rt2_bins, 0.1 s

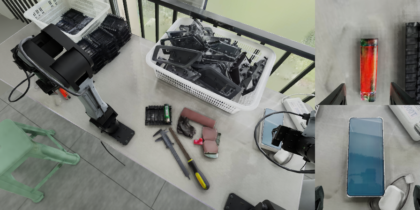R 270 -276 135, 60 13 -79, 21 -98 -1, 95. L 8 605 48, 4 19 -98, 98 -20 0, 46. Camera -114 2 695, 39 26 -88, 54 -84 -1

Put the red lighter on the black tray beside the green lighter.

0 128 128 128 128 128 128 7 128 129 121 127 129 126 135
